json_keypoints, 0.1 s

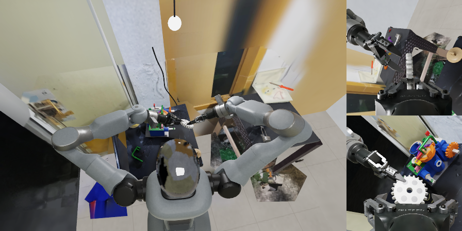R 394 -114 266, 3 82 -58, 57 -49 -66, 102. L 404 -65 265, 9 -83 -55, -47 45 -76, 15. Camera -173 16 1247, 54 -3 -84, -8 -100 -2
{"right": {"points": [390.4, -212.5, 335.3, 359.2, -84.9, 306.3, 429.1, -144.0, 226.1]}, "left": {"points": [393.1, 35.0, 330.8, 395.5, -57.1, 251.9, 411.9, -72.8, 278.4]}}

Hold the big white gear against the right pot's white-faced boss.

{"right": {"points": [388.2, -230.2, 343.8, 368.6, -112.2, 302.1, 417.9, -150.5, 249.8]}, "left": {"points": [391.9, 35.6, 329.4, 399.6, -59.9, 256.5, 409.6, -68.5, 271.5]}}
